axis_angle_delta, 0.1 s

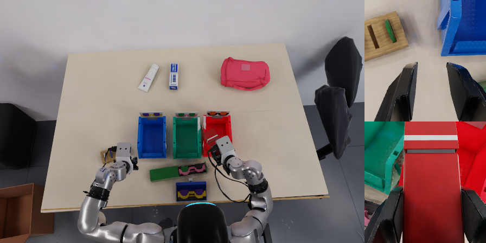R 329 -101 108, 67 32 -67, 45 -89 2, 45. L 292 246 77, 52 -7 -85, -3 -100 7, 30. Camera 33 38 1035, 41 0 -91, 0 -100 0

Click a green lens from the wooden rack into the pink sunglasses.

right position: 1.8 -0.9 -0.1; rotation: 0.07 0.00 -1.00 15.1; gripper: 0.0
left position: 2.3 4.5 -0.8; rotation: 0.20 -0.06 0.98 18.3; gripper: 3.0
